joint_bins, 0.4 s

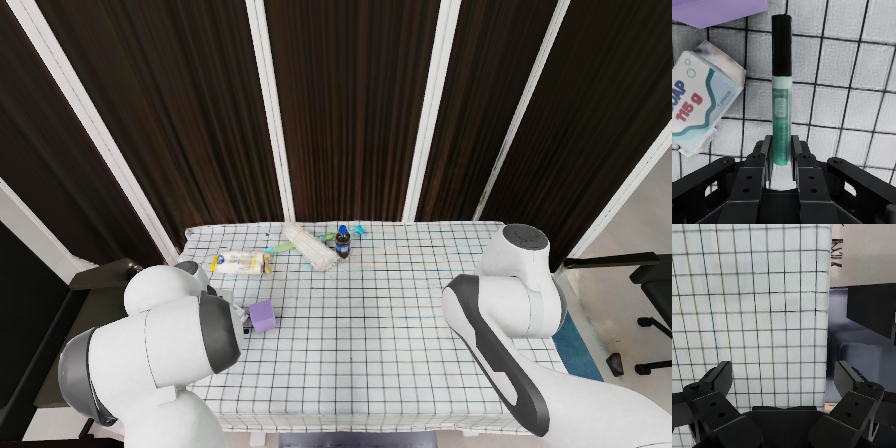R joints -1 -41 -1 -153 1 114 46, 339 -255 310, 3 2 -100, -100 4 -3, 85. L joints 5 15 16 -140 -3 155 64, 456 433 60, 0 5 -100, -100 -7 -1, 15. Camera -44 39 1081, 68 1 -73, -1 -100 -2

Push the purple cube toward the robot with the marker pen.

128 128 128 128 128 128 128 255 98 144 150 172 164 92 48 1
